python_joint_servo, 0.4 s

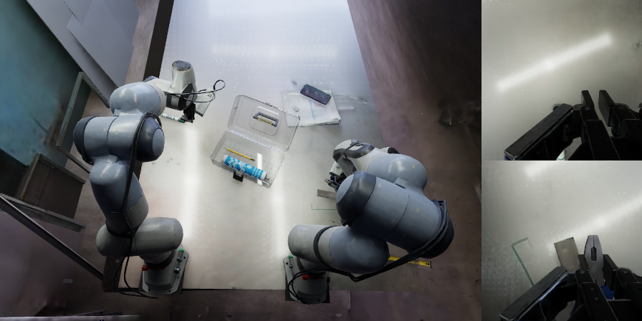R joints -10 -11 -18 -163 28 148 64, 327 -405 97, 12 30 -95, 90 -44 -3, 22. L joints 9 20 -14 -116 11 136 -85, 602 246 131, 2 4 -100, -95 30 -1, 15. Camera -169 -17 1214, 46 1 -89, 5 -100 1
right.servo_j([-0.169, -0.196, -0.316, -2.850, 0.494, 2.576, 1.121])
right.gripper.move(0.022)
left.servo_j([0.150, 0.352, -0.246, -2.022, 0.199, 2.375, -1.489])
left.gripper.move(0.015)

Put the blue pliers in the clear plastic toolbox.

right.servo_j([0.048, -0.259, -0.076, -2.856, 0.642, 2.648, 1.425])
right.gripper.move(0.000)
left.servo_j([0.250, 0.607, -0.189, -1.634, 0.150, 2.228, -1.282])
left.gripper.move(0.042)
